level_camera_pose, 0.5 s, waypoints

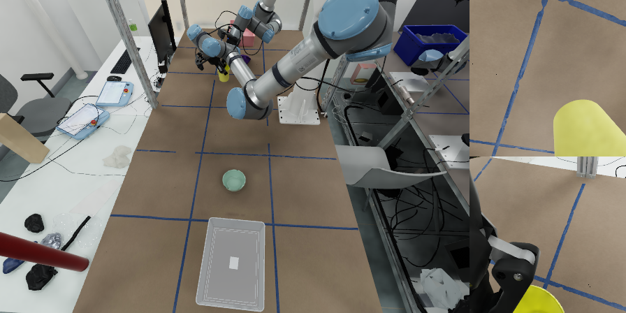R -74 733 1221, -45 86 -24, -29 11 95, 35. L -60 744 1151, 45 86 24, -29 -11 95, 7. Camera 1004, 0 82 58, 100 0 0
R482683555455586476471511595035 L485686538545586524471489595007

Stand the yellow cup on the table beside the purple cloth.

R480686554455586476471511595035 L485686538545586524471489595000
